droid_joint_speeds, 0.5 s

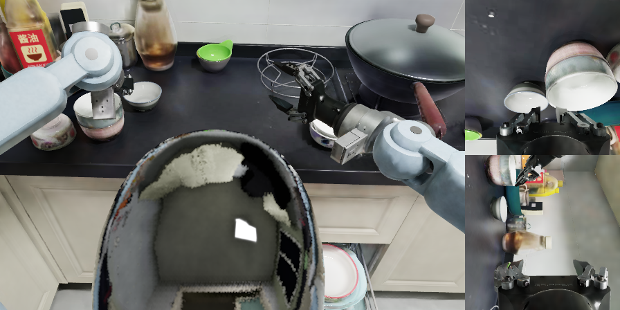R joints -127 -19 107 114 8 3 -2, 577 -88 214, 70 71 0, 0 0 100, 80. L joints 126 39 -120 -95 33 -34 77, 655 275 116, 71 16 -69, -18 98 4, 25. Camera -93 -10 631, 73 0 -69, 3 -100 2

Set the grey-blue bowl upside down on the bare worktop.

[0.00, 0.00, 0.00, 0.00, 0.00, 0.00, 0.00, 0.23, -0.09, -0.02, 0.23, -0.06, 0.04, 0.11, -0.15, 0.77]
